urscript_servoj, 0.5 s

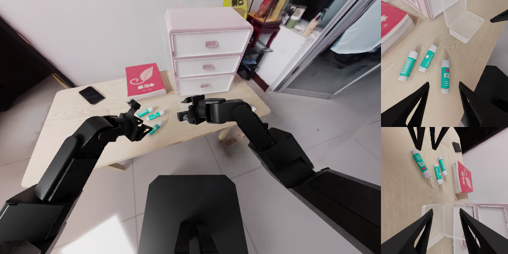R joints -28 16 38 -110 15 56 32, 515 42 123, 49 69 -53, 63 14 76, 54. L joints -4 -35 -6 119 40 -16 -66, 458 215 78, 52 -40 -75, -61 -79 -1, 59. Torso joints 160. Base. Camera 217 23 483, 50 -1 -87, -1 -100 1
servoj([-0.4802, 0.2768, 0.6657, -1.9127, 0.2541, 0.9771, 0.5509]) # right
rq_move(117) # right
servoj([-0.0627, -0.6085, -0.1025, 2.0707, 0.7063, -0.2798, -1.1513]) # left
rq_move(105) # left
set_torso([0.160])
set_base([0.000, 0.000, 0.0000])

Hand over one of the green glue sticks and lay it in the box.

servoj([-0.4832, 0.2732, 0.6713, -1.9086, 0.2582, 0.9760, 0.5466]) # right
rq_move(115) # right
servoj([-0.0627, -0.6130, -0.1165, 2.0653, 0.7062, -0.2763, -1.1530]) # left
rq_move(102) # left
set_base([0.000, 0.000, -0.0002])
